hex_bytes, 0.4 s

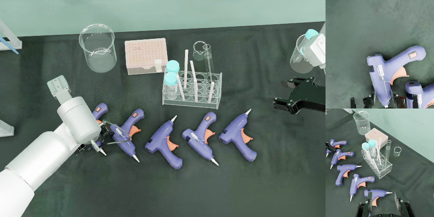R 251 821 440, -57 65 50, 66 0 75, 44. L -178 1054 418, -4 98 20, 82 -9 57, 32. Camera 1071, 0 90 44, 100 0 0

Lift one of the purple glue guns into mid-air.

7F880180480080080062A80A8057BF8028067F9FFF
